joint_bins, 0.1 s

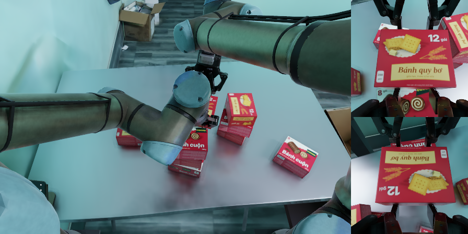R joints -60 -110 -95 -83 107 43, 477 -89 233, -41 11 -91, 26 96 0, 48. L joints -123 -92 -130 -25 98 -196, 367 -58 231, 40 -11 -91, -26 -97 0, 48. Camera -111 8 884, 61 -1 -79, 0 -100 0

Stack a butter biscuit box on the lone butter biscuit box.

129 127 129 128 128 128 141 129 129 127 129 129 128 139
